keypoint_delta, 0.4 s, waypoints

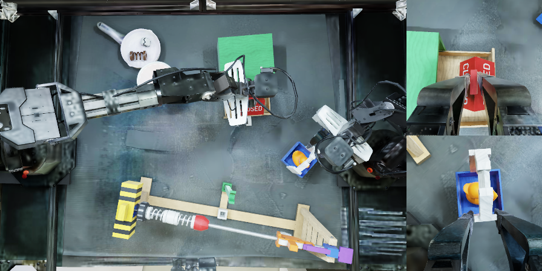R 272 748 17, -39 83 -39, -70 0 72, 24. L 115 757 151, 59 80 4, 7 -1 -100, 7. Camera 846, -2 100 7, 100 2 0

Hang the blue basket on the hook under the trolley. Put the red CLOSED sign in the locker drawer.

R436483440537497490561496440 L497515509499501510500501496
